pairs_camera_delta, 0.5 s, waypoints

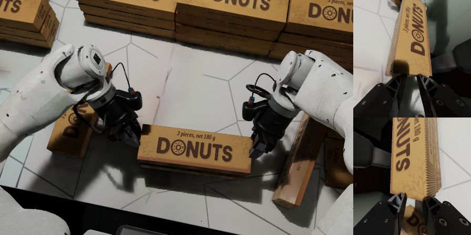R 193 93 977, -36 74 57, 12 -57 81, 20. L -99 60 990, 48 69 54, -10 66 -75, 21. Camera 1073, 0 -26 -96

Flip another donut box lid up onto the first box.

R: position x=-7 y=+5 z=+9 rotation rx=+0.0 ry=-0.9 rz=+0.0 grip=-1 | L: position x=+4 y=+3 z=+5 rotation rx=+0.0 ry=+0.9 rz=-0.2 grip=-1
